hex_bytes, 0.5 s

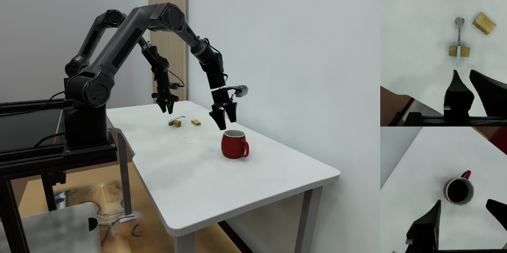R 137 265 833, 28 94 -18, -49 -2 -87, 100. L -109 296 1127, 12 97 22, 84 2 -54, 31. Camera 389, 0 32 95, 100 0 0

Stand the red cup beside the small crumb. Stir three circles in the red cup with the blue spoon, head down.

7C97D4ABA8008008000007E58239F4800800800B28
